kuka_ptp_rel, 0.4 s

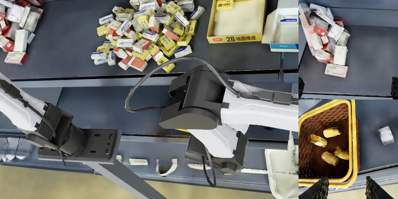R joints 83 171 67 37 43 98, 162 27 -264, 72 19 -66, -20 -86 -47, 41. L joints 81 87 74 -61 56 71, 185 587 225, 84 0 -55, 2 -100 2, 94. Camera -255 -194 699, 44 40 -81, 17 -92 -36

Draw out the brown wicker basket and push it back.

R: PTP_REL {A1 -1.80, A2 2.19, A3 2.62, A4 1.19, A5 -0.52, A6 -1.94}
R: GRIP(40.0)
